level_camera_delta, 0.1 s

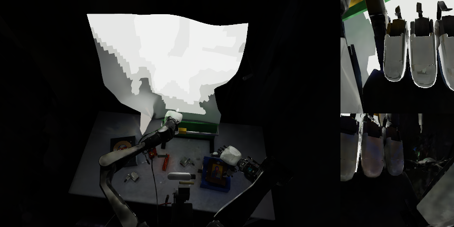R 249 1101 408, -70 69 -19, 51 28 -82, 96, tips 38 133 71, 41 7 80, 26 76 7, 41 75 -8, 54 72 -21. L 21 1082 616, 60 80 -8, 14 0 99, 18, tips 46 -92 66, 45 -47 69, 25 -71 7, 30 -78 -18, 50 -69 -22. Camera 1288, -1 83 56, 100 2 0

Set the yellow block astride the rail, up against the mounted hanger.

R500500500 L497500500500500500482t500499500i500501500
